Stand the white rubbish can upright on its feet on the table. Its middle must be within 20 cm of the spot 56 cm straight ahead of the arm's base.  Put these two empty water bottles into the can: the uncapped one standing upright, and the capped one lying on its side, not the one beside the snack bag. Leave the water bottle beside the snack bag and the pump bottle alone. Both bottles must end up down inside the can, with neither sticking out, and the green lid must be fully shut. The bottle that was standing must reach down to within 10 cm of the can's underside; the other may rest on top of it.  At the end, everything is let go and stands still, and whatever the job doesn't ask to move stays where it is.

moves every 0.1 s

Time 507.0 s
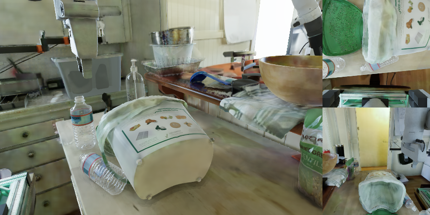C520 R453523371497600498545500411078e348455320

R507502506495500498500
R514504512490500495500
R525508521483500492500
R530510523479500491500
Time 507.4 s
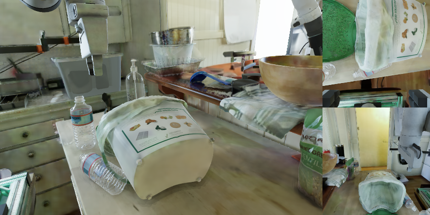C520 R459525377505598480545480413078e355451327

R532511524476500490500
R530512524476501489500
R528512521475501488500
R526513520475500488500
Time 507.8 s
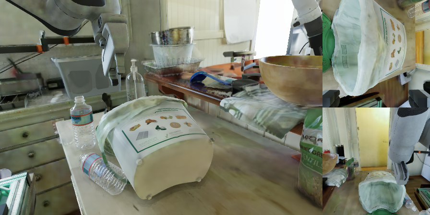C520 R471530386521583448538444427078e373448340

R523515518475500488500
R520516516475500488500
R520516515475500488500
R520516517476500488500
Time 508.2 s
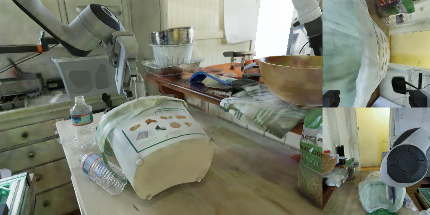C520 R478537392533554423526416453078e395450352

R519514517478500489500
R517512516481500490500
R513507513487500493500
R510505509491500495500
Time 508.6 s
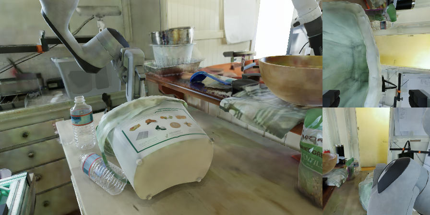C520 R484542398539529413515404475078e413458362

R506502504496500497500
R502500502
hold
hold
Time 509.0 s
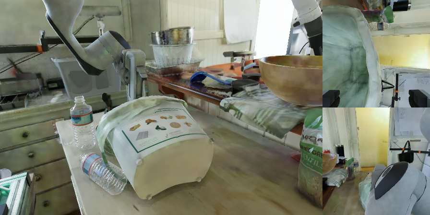C520 R485542399539527412513404477078e414460363

hold
hold
R504504490
R508508481
R512512473
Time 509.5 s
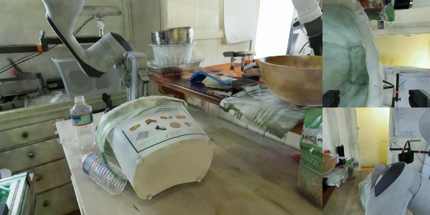C520 R487544394539526412514404477078e415459362

R513512472
R510510478
R508507483
R503503493
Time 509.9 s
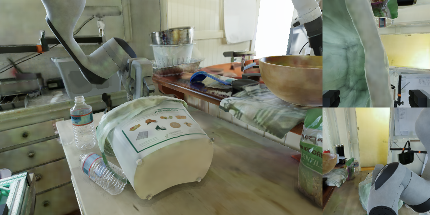C520 R491548385539526412514404477078e415459360

R501501498
hold
hold
hold
R500500500500500500460
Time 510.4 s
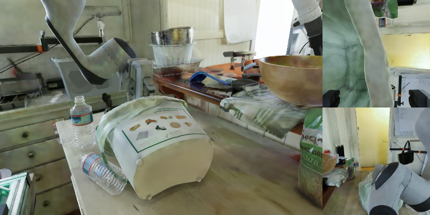C520 R491548385539527412514404477070e415458359

R500500500500500500460
R500500500500500500460
R500500500500500500460
R500500500500500500482
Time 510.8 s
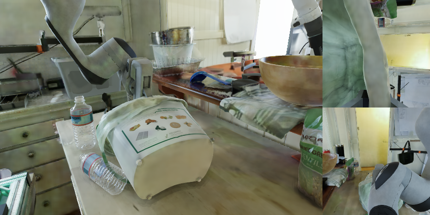C520 R491547385539526412513403478004e415458359

R500502500
R500502500
hold
R507499503502500501496
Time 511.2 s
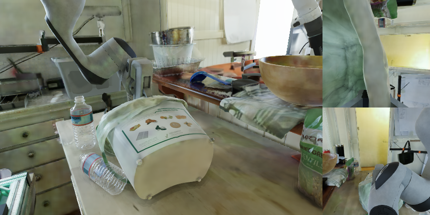C520 R491548385539527412514404477004e414458359

R514496506504500502496
R516484507511500505496
R512474506517500508495
R504464506523500510495
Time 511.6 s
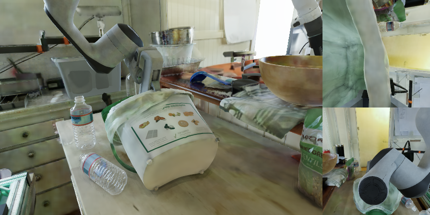C520 R497544388537543417520410462004e412456356

R499462506524500511496
R494470508526500512500
R492475507526500512500
R487483508525506510500
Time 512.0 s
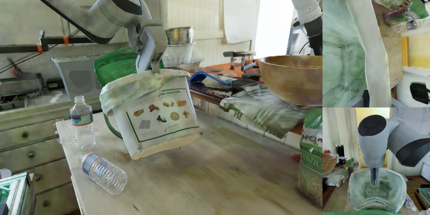C520 R495531392524579444532439428003e397450348

R485489508523513509497
R483498509520518508497
R485500509519520505497
R483504508517521502497
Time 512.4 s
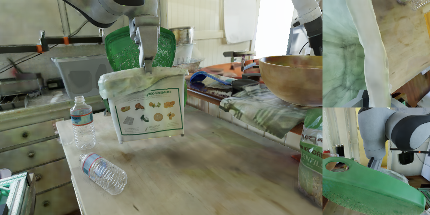C520 R489532395503594467513466407004e393448346

R482507508517522501497
R483510507515523499496
R484509507514524498495
R484509507513525496495
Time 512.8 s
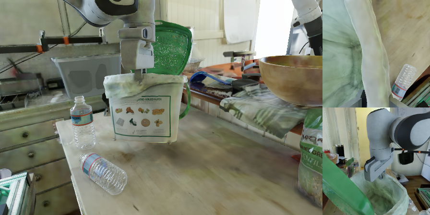C520 R482537398497599488476488404006e387448344

R483508507513525496495
R485509506511525494494
R485509506510525494494
R486510506508525493494
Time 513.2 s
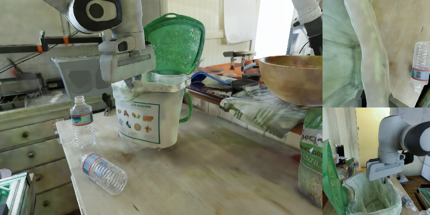C520 R477541400502600503444503417006e380447343

R485510506508526493494
R488509506506525492494
R489509505505523492494
R494510504502518496494
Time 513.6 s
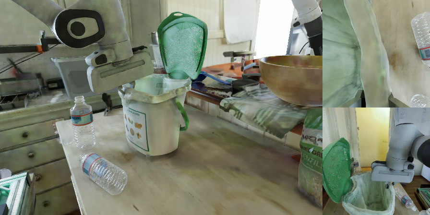C520 R472547402515598509416518448007e373447343

R497511502500513500494
R500509501498506502494
R501508501498501503495
R500503502
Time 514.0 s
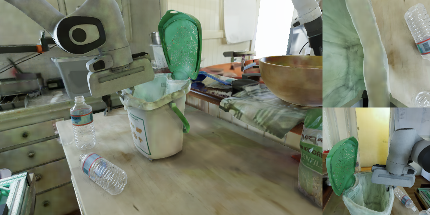C520 R472551402514599507411515456004e374447344

R499501502
R499501502
R499501501
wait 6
R499500501500500500540
R499500501500500500540
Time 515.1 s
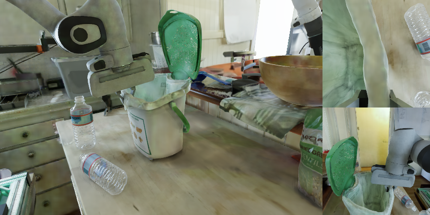C520 R471551403513599506411514456022e374448344

R498487500500500500540
R497473497500500499524
R486464499498496498508
R475464503496492496505
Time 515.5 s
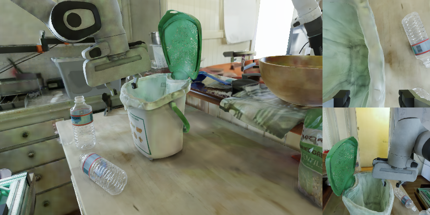C520 R468541403515599505414516451055e365449342

R461476509493485493500
R452484510490480490500
R445492512488479489500
R445491512487479489500
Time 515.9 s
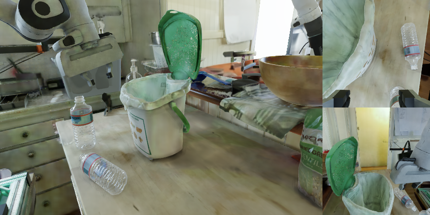C520 R448535408529596497435517426055e346454335

R447493512486479490500
R448496511485479491500
R453501509486482492500
R459503508488486493500
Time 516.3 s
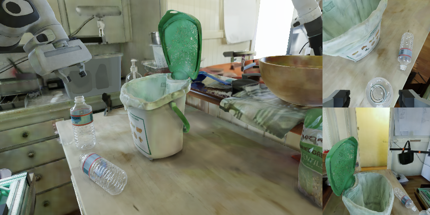C520 R429534413542590489460508409055e335461327

R472503504491490496500
R481501502493493497500
R493498499496497499500
R498498499
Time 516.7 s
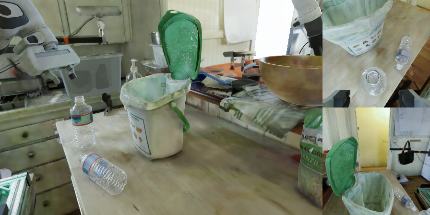C520 R420535414548587485471499404055e332463324

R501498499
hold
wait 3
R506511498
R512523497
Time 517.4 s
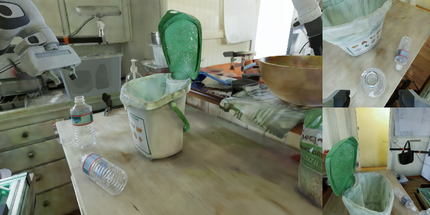C520 R421536414547587484470499405055e332463324

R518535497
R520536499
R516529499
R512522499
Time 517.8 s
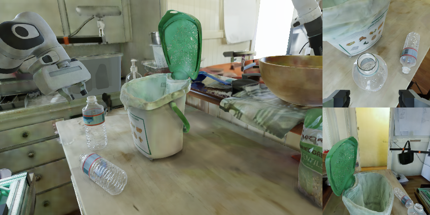C520 R428550413547587484470499405055e338459334

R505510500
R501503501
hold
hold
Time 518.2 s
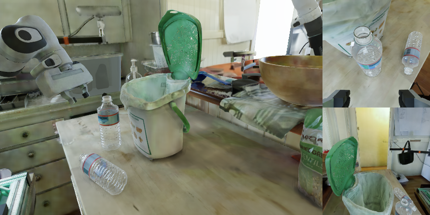C520 R429552413547587485470499405055e339458336

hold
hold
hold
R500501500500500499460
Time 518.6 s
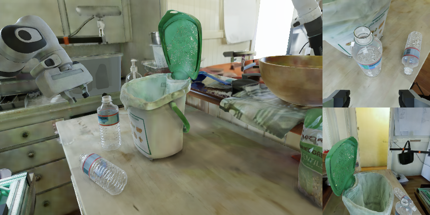C520 R429552413547587484470499405048e339458336

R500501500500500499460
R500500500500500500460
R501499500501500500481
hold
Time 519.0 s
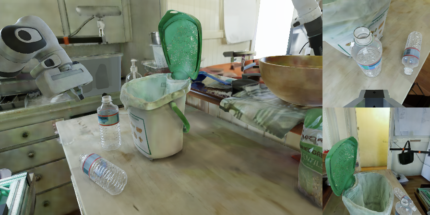C520 R429552413548587485470500405000e339458336

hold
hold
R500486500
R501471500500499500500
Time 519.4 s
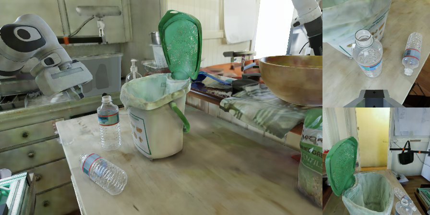C520 R430549413548586485471500404000e338459334

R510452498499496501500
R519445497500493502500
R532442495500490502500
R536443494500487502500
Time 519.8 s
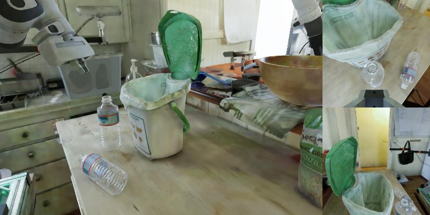C520 R437529412548587490480500402000e336460328

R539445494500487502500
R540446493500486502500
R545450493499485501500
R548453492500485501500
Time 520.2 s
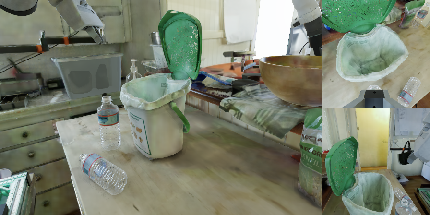C520 R456503409548588502505500400000e344456327

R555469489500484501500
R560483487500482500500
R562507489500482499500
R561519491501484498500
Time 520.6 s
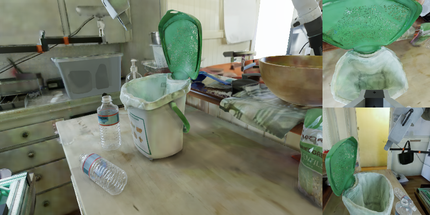C520 R481499404546587514530500405000e360450329

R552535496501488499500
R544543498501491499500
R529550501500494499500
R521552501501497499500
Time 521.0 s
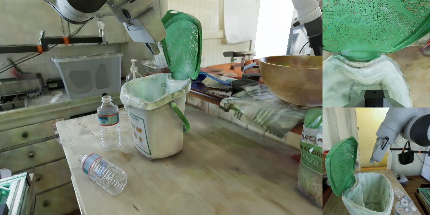C520 R497518403545587520541500409000e377447335

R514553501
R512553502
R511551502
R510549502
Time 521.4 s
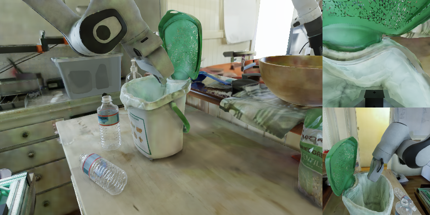C520 R501540404545587521542500409000e389447341

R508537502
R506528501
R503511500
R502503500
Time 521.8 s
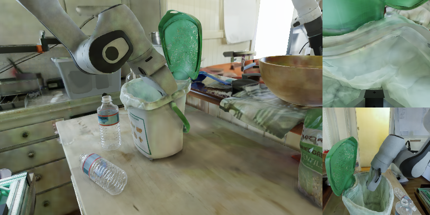C520 R503549405545586521542500409000e397449344

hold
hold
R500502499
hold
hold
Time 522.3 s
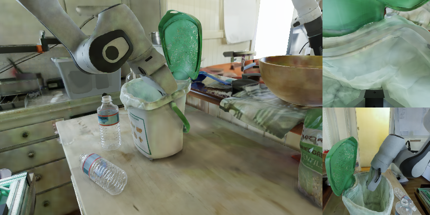C520 R503549405546587521542500409000e396449344

hold
hold
R494488497500500500540
R488476494500500500540
R470468494498499502540
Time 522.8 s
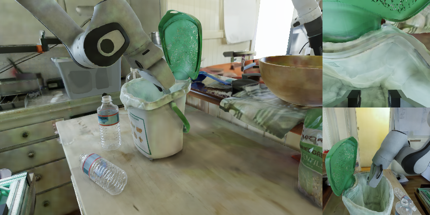C520 R500543403546587521542500409038e390448341

R456469497498498504527
R442479504497497506511
R436486506496496507505
R432492509496496509500
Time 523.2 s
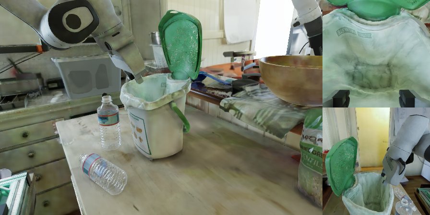C520 R476534405537591518546498411056e370448332

R434491510497496509500
R441496509496495509500
R448501508496495509500
R464503506498497507500
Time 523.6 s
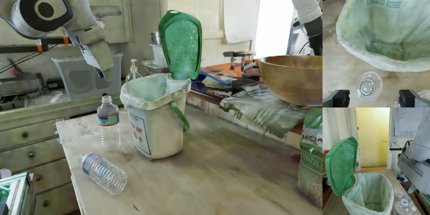C520 R454533408526596514552499414056e359450323

R474499504499498504500
R487499501
R494500500
hold
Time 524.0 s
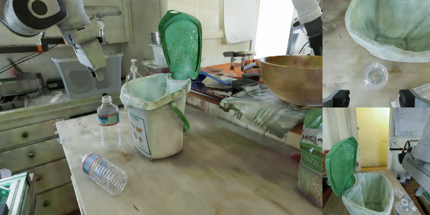C520 R448533409523597513553499415056e357452321

hold
hold
hold
R503513502
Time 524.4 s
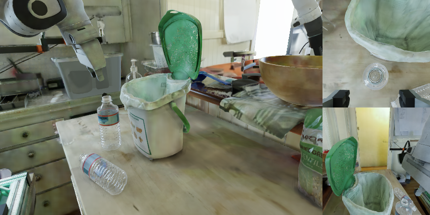C520 R448534409522597513553499415056e358451322

R506526504
R510538506
R511539506
R509531504
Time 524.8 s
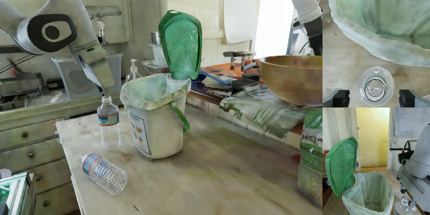C520 R452548411522597514554500416056e366448329

R507524503
R504510502
R501502501
hold
